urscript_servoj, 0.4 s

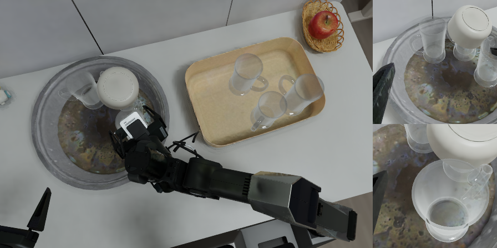R joints 61 128 -111 10 -35 17, 370 113 171, 84 35 -42, 37 -93 -1, 92. L joints 20 64 -73 32 -42 16, 256 305 316, 86 -40 -31, -42 -91 1, 91. Camera 166 31 839, 24 -7 -97, -27 -96 0
servoj([1.0643, 2.2419, -1.9353, 0.1786, -0.6094, 0.3032]) # right
rq_move(0) # right
servoj([0.3576, 1.1117, -1.2759, 0.5558, -0.7368, 0.2864]) # left
rq_move(1) # left

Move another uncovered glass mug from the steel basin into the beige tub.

servoj([1.0411, 2.3044, -1.7898, 0.0029, -0.5911, 0.2954]) # right
rq_move(0) # left
